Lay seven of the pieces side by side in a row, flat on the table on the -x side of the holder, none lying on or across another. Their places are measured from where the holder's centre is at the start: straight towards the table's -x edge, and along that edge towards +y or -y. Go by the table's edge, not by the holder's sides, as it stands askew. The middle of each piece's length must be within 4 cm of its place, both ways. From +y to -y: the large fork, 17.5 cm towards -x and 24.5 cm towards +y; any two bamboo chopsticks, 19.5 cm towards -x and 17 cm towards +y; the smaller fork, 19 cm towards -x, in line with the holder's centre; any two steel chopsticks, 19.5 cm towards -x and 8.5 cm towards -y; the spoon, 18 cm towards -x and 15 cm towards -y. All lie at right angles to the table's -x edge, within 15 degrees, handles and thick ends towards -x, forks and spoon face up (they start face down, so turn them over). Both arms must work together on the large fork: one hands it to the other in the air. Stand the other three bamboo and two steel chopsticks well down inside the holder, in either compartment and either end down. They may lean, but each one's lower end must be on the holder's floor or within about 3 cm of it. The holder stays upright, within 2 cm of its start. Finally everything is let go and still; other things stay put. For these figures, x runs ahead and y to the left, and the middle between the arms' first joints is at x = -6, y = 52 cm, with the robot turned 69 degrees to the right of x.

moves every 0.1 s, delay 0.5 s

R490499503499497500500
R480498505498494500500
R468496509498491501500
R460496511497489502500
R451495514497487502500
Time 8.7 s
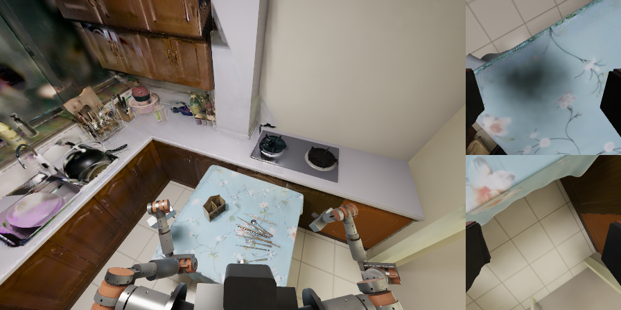C546 R628785381501596529579481559072e660760307 L399787385499597524577485562072e427767317

R446494516496486503500
R443493515496486503500
R443493516496485502500
R443493516496485502500
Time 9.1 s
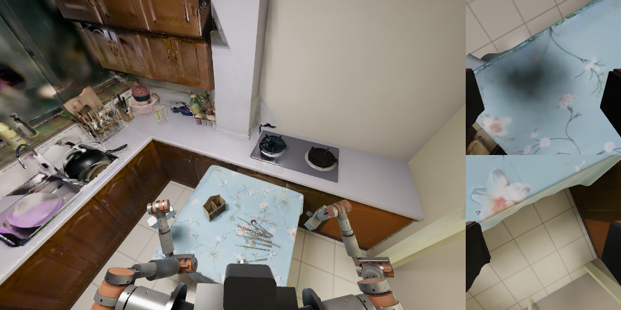C546 R617785383497597526573484566072e655760313 L399787385499597524577485562072e427767317

R444493516496486503500
R449496514497487503500
R454498512497489502500
R461503511498493501500
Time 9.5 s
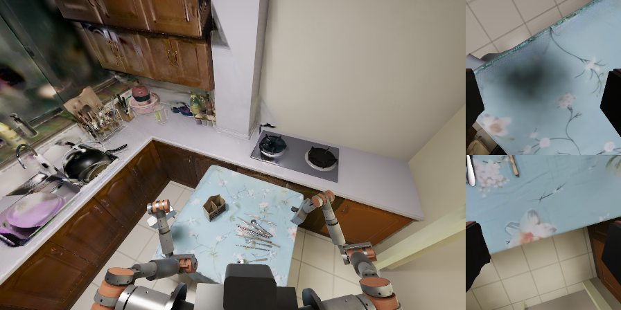C546 R595784391489598518559492580072e640756326 L399787385499597524577485562072e427767317

R466507510499495501500
R474511508499497500500
R479511506
R485509504
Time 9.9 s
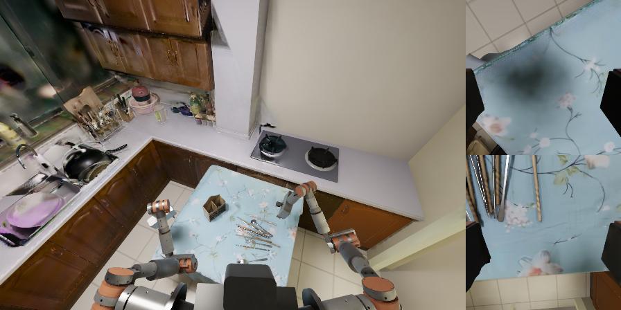C546 R573782398482598510543499590072e625750336 L399787385499597524577485562072e427767317

R490507503
R496504502
hold
hold
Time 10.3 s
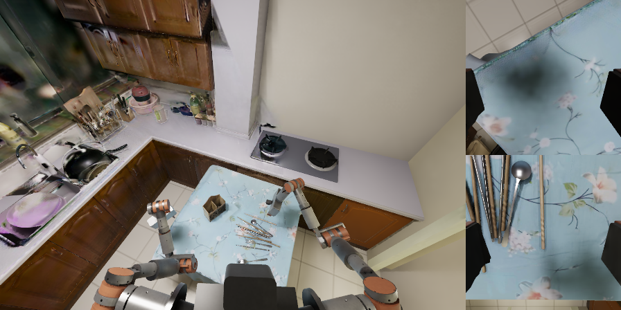C546 R560786403481598507538501593072e615747340 L399787385499597524577485562072e427767317

hold
R500509499
R499517499
R499527499500499500470
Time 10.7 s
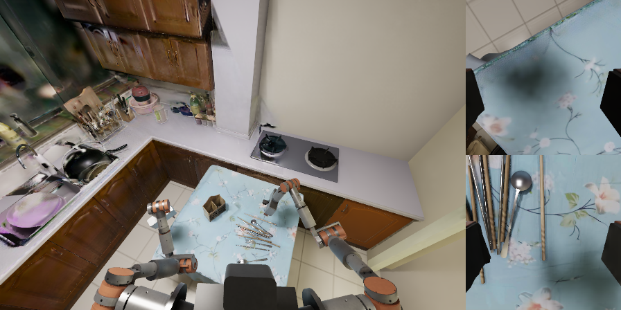C546 R556788404481598507538501593072e611746340 L399787385499597524577485562072e427767317

R499534498500499500470
R499536497499500500489
R498536498
R498531498
R499526497
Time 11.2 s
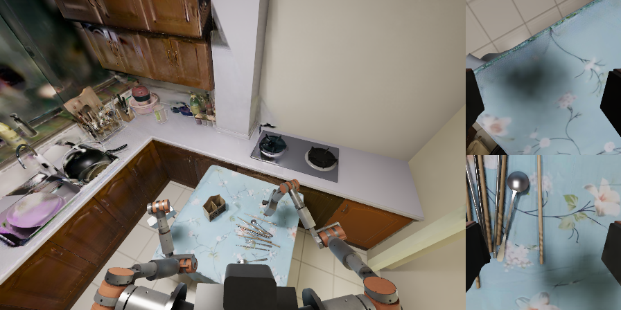C546 R556792405481598508537500593063e611747339 L399787385499597524577485562072e427767317

R499520498
R499515499
R500508499
R500502499
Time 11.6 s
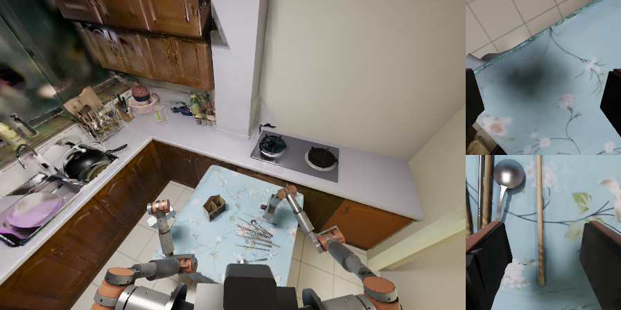C546 R555807405480598508537500593044e610751335 L399787385499597524577485562072e427767317

hold
hold
hold
R501506498500500500475
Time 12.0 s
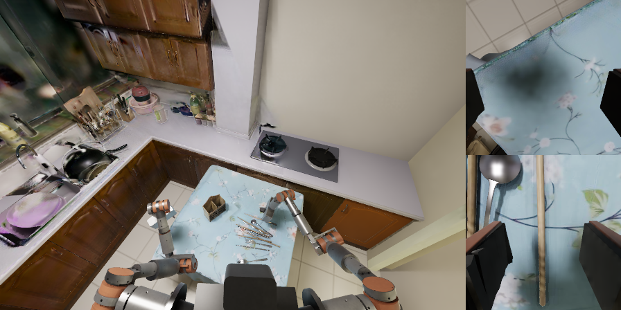C546 R554814405481598508537500593044e609752334 L399787385499597524577485562072e427767317

R502511498500500500475
R502517497500500500491
R501521497
R501519497
R500516499
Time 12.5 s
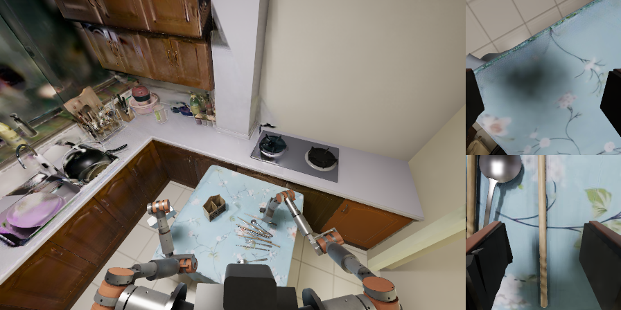C546 R554815404480598508537500593036e609753333 L399787385499597524577485562072e427767317

R500512500
R500509499
R500505499
R500504499
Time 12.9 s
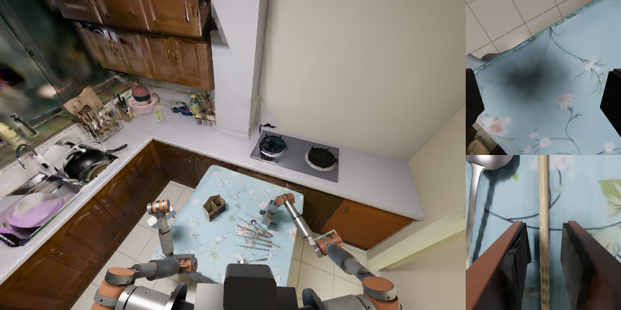C546 R555822404480598508537500593020e609755332 L399787385499597524577485562072e427767317

R500503500
R501502500
R501501500500500500481
R500501500500500500481
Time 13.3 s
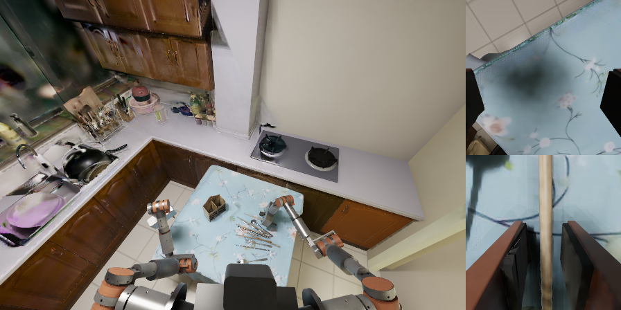C546 R555826403481598508537500593019e609755331 L399787385499597524577485562072e427767317

R500501500500500500493
R500500500500500500493
R501500500500500500493
hold
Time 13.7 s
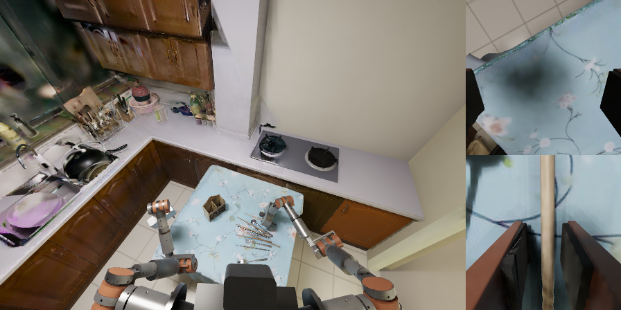C546 R555827403480598508537500593014e608755331 L399787385499597524577485562072e427767317

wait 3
R500491500
R500481500
R499471504504495498493
R497464507508489495493
R492466513515481492493
R489471517519476490493
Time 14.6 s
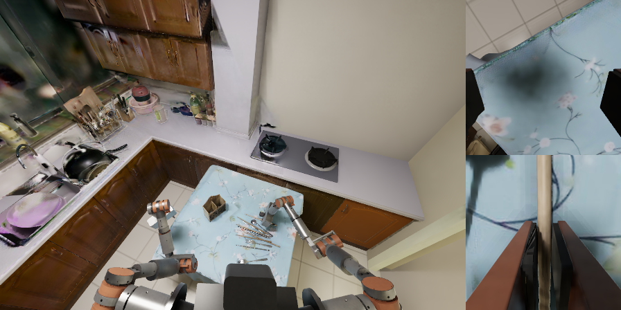C546 R554827403480598507536500593008e608755331 L399787385499597524577485562072e427767317

R484470516520474490493
R480467516521472489493
R475464513521472489493
R472462512521472489493
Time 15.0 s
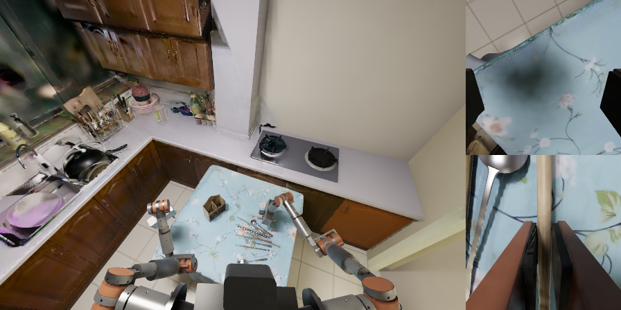C546 R553816404485598513525491596008e610754332 L399787385499597524577485562072e427767317

R467461509522472489493
R464460506522473489493
R456461506521473489493
R450461508521473489493
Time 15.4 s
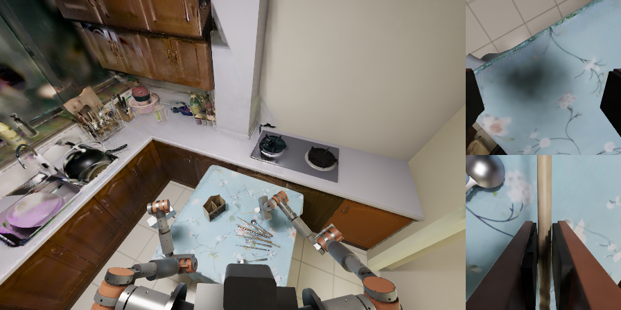C546 R546803411491593537482462591008e611751335 L399787385499597524577485562072e427767317

R445463507520473489493
R443466505520474489493
R441467501520474490493
R441469497519474490493
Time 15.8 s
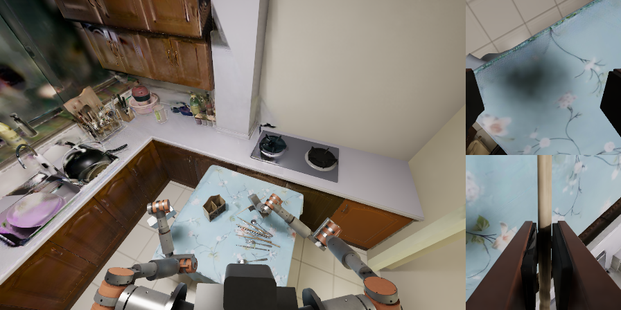C546 R532787416486579559441445559008e610746338 L399787385499597524577485562072e427767317

R441470493519474490493
R441471490520474490493
R441474487521474489493
R441477484520474489493
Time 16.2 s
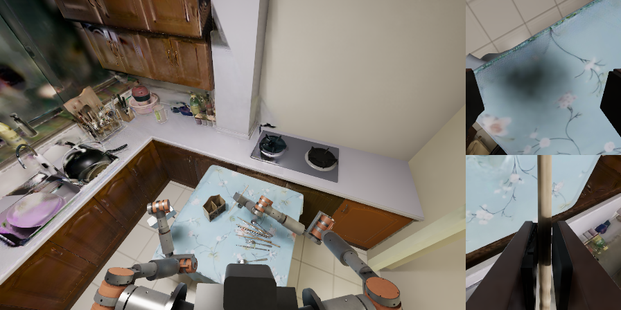C546 R509772419470563572417446512008e603739343 L399787385499597524577485562072e427767317

R441491492520473489493
R443504501521473489493
R467529502513484493493
R488545499506493497493
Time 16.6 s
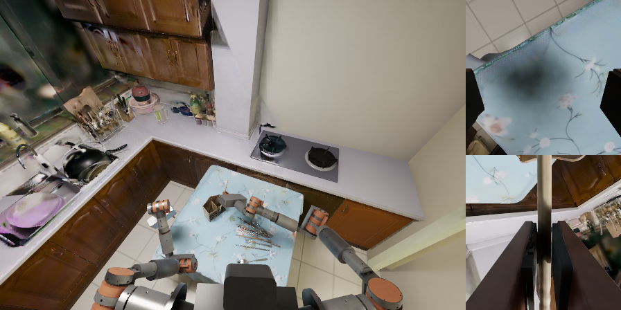C546 R483759417450547573414465464008e595730346 L399787385499597524577485562072e427767317

R500552496502497498493
R503547495
R503539494
R503532495
